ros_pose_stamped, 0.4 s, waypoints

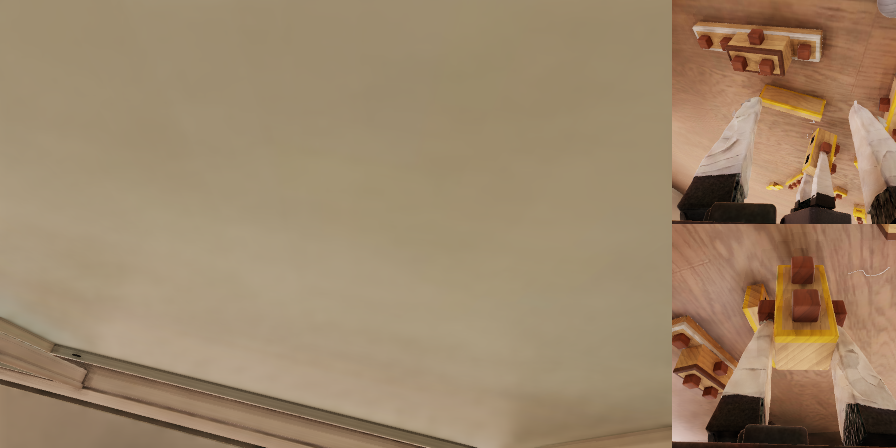R 155 -190 85, -17 7 -98, -36 -93 -1, 31. L 155 -6 140, -27 -20 -94, 96 -9 -26, 49. Camera 521 97 952, -45 -9 -89, -19 98 0
right_pose: {position: {x: 0.1554, y: -0.1896, z: 0.0847}, orientation: {x: -0.979, y: 0.181, z: 0.089, w: 0.020}}
right_gripper: {position: 0.0310}
left_pose: {position: {x: 0.1550, y: -0.0059, z: 0.1396}, orientation: {x: -0.720, y: -0.673, z: 0.169, w: 0.021}}
left_gripper: {position: 0.0492}

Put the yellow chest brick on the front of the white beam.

right_pose: {position: {x: 0.1576, y: -0.1627, z: 0.1030}, orientation: {x: -0.987, y: 0.024, z: 0.080, w: 0.140}}
right_gripper: {position: 0.0000}
left_pose: {position: {x: 0.2007, y: -0.0107, z: 0.1453}, orientation: {x: -0.711, y: -0.669, z: 0.216, w: 0.012}}
